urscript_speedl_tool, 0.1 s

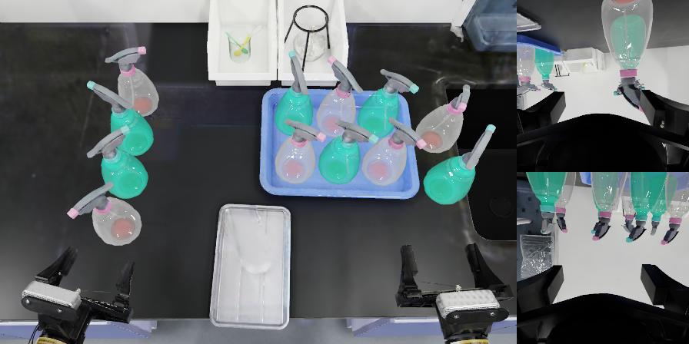R 291 658 178, -4 10 99, -100 8 -5, 86. L -255 695 171, 21 26 94, -97 -5 23, 86. Camera 860, 1 90 44, 100 -1 0

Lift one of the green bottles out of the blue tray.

speedl(in_tool([-0.033, -0.030, 0.048, 0.14, 0.20, 0.02]), a=5) # right
rq_move(0) # right
speedl(in_tool([0.000, 0.000, 0.000, 0.00, 0.00, 0.00]), a=5) # left
rq_move(0) # left
